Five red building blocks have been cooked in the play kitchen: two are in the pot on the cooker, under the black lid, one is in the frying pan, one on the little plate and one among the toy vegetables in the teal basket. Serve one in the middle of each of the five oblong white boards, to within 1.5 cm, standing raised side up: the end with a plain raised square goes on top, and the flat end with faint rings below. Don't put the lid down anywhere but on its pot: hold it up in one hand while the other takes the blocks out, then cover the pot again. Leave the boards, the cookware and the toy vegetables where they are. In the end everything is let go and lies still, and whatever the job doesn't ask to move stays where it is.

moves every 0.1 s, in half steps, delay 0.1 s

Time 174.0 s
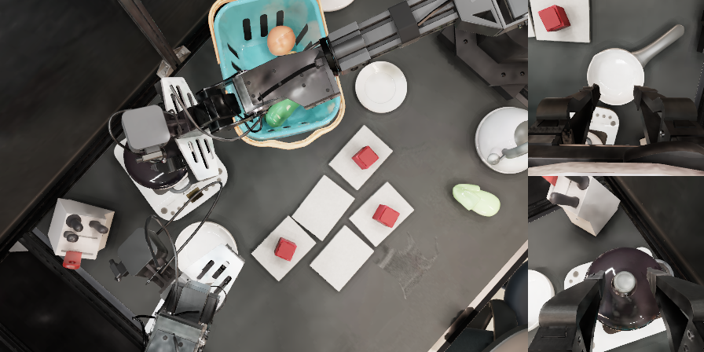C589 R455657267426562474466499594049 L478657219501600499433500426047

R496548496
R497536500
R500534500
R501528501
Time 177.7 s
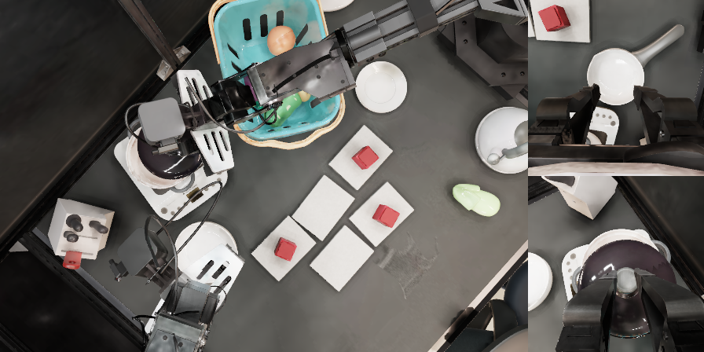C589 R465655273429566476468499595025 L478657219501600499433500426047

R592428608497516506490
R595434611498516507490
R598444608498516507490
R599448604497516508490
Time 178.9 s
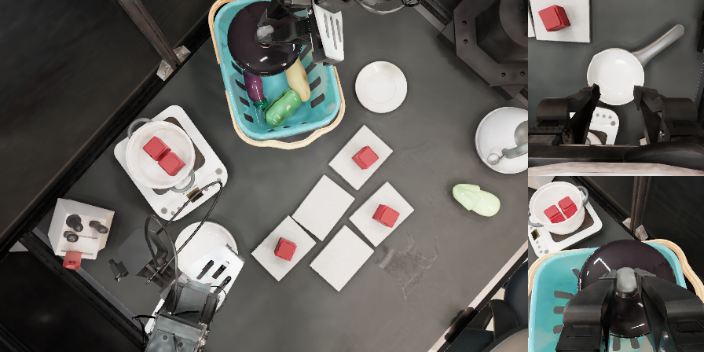C589 R500643309423563490486499599025 L478657219501600499433500426047

R494496505
R494494508
R496496504
R496496504
R497498500
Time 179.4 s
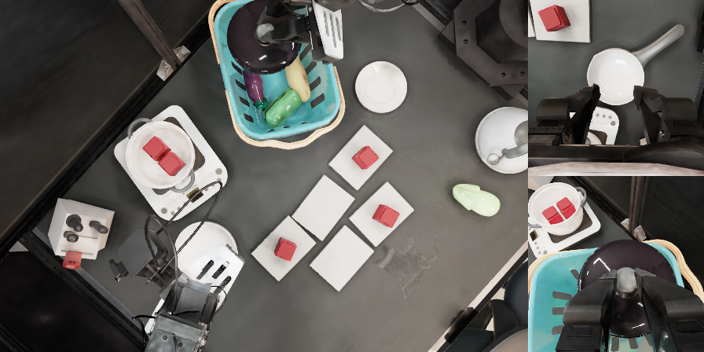C589 R500643309423563490487499599025 L478657219501600499433500426047

R497496500
hold
hold
hold
R496496498
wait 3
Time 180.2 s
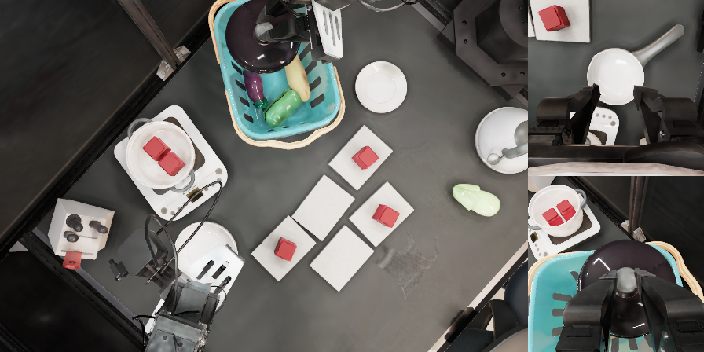C589 R500642309423563491487499599025 L478657219501600499433500426047

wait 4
L495500512497500500500
L492502524
L477506555492496500500
L468510580489494497500
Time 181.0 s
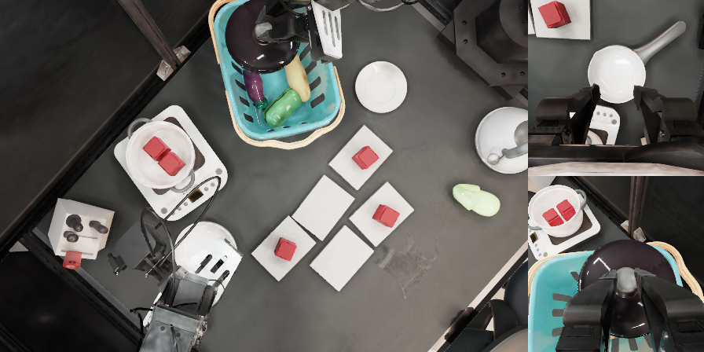C589 R500643309423563491487499599025 L477657222501600497433499426047

L453514612489496494500
L447514632490500492500
L442518641496504490500
L443520643498508489500
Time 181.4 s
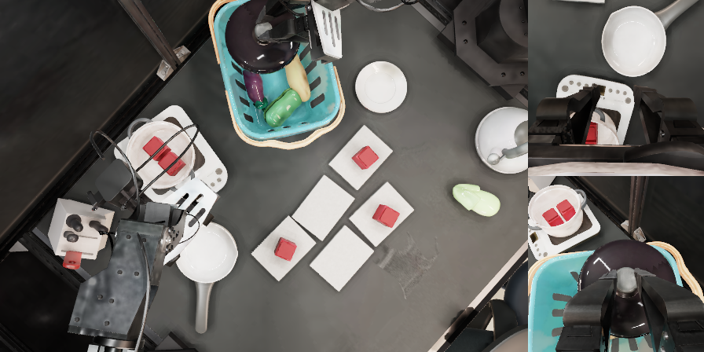C589 R500643309423563491487499599025 L468660245505599490433496426047

L451522625501508489500
L459524604502506490500
L475526571502502496500
L486526545500500497500
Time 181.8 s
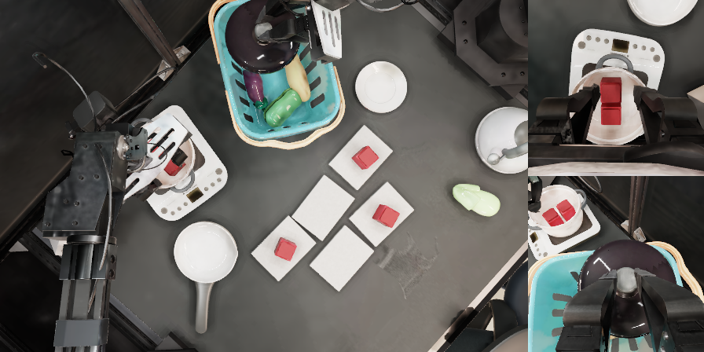C589 R500643309423563491487499599025 L460666264510599489430499428047

L496512522
L499500511
L500492506
L501490504
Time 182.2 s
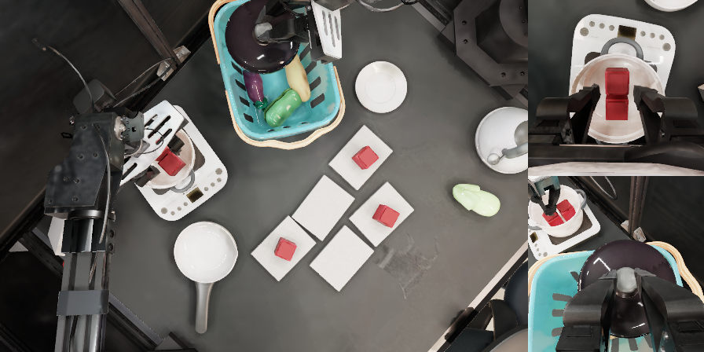C589 R500643309423563491487499599025 L459669266510599488430499428047

L501488504
L503490506
L501490504
L499494501
L500494500
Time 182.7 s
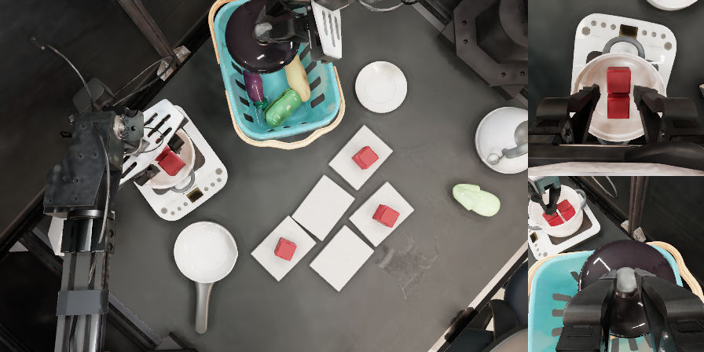C589 R500643309423563491487499599025 L460668266511599489430500429047

L500494500
L501494501
L499494501
L500496500
L501496501
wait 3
L500514497497500500500
L500530494
L502548493
L502568490
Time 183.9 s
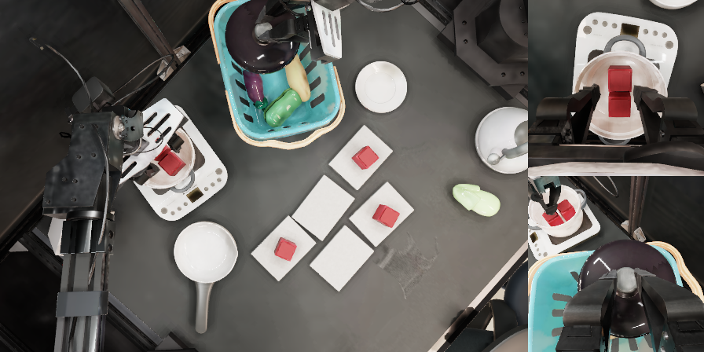C589 R500643309423563491487499599025 L460669267511599491430501429047

L499568490
L499562487494500500500
L501544489
L499532487
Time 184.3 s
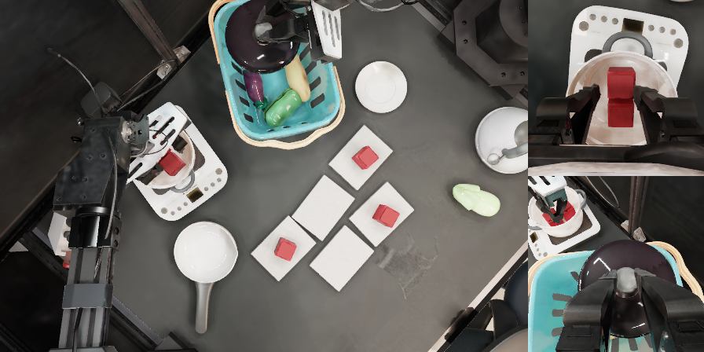C589 R500643309423563491487499599025 L460676267511599492430501429047

L499526487493500501500
L501526486493500501500
L499522487493500501500
L502522487494500500500
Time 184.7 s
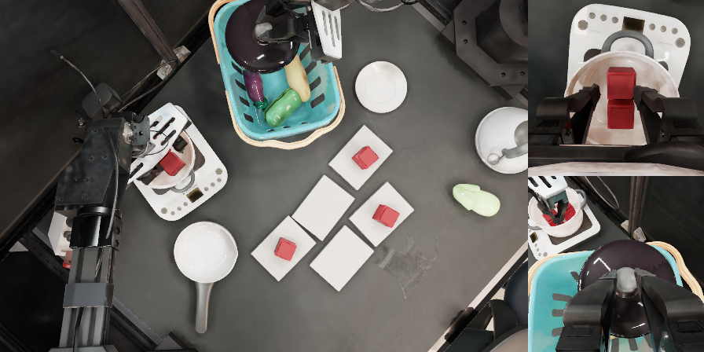C589 R500643309423563491487499599025 L459677267510599491430501429047

L501518489
L500510494
L500504497
hold
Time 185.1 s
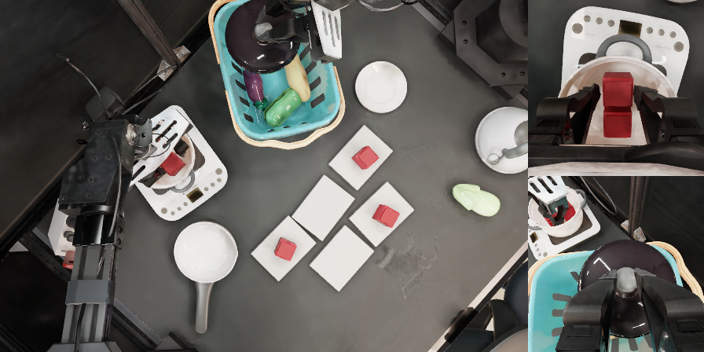C589 R500643309423563491487499599025 L459679266510599489430500429047

hold
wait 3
L500500500500500500460
L503500500500500500460
L500500500500500500467
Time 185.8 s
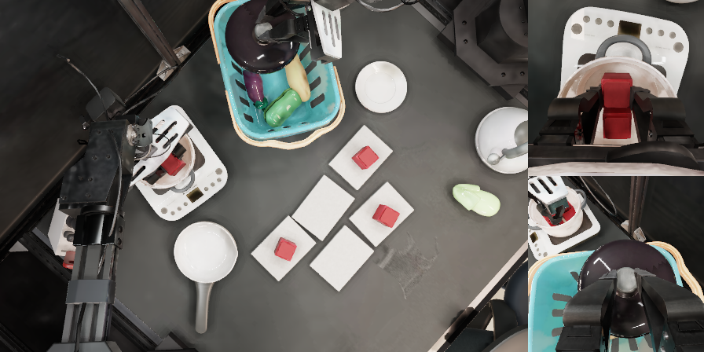C589 R500643309423563491487499599025 L460679266510599489430500429031

L501502501500500500470
L501500501500500500470
L500500500500500500470
L500484500
L500466500
L501432501
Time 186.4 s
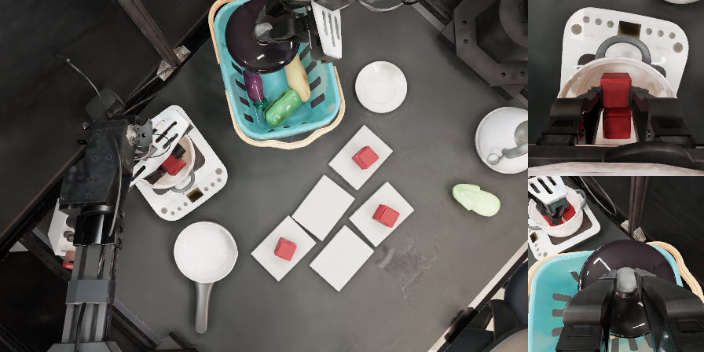C589 R500643309423563491487499599025 L460679265510599488430499429031

L500402508506500500490
L517386507517506501490
L533386500524514500490
L573414488521534500490
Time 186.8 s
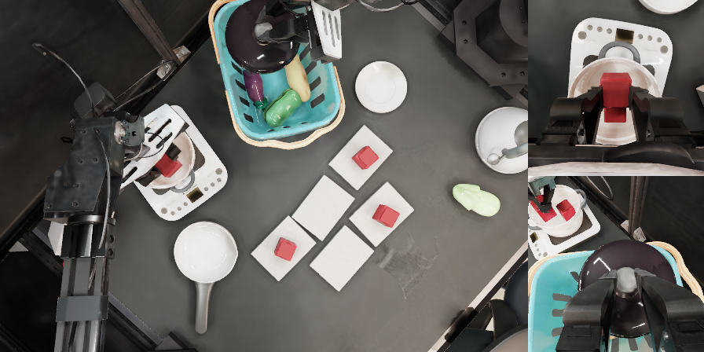C589 R500643309423563491487499599025 L461664265510599492428502431031

L602446473516550499490
L629486461507564502490
L641508456503570503490
L641530456498574504490
